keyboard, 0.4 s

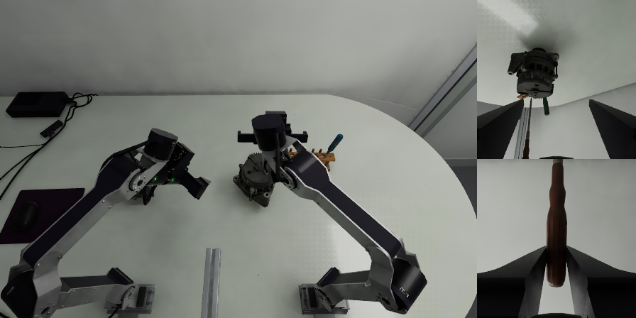R 83 496 460, 1 35 94, -100 1 1, 18. L -115 606 367, 44 77 46, -72 0 69, 88. Camera 888, 0 82 57, 100 0 0

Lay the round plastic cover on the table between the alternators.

R> f8 x18
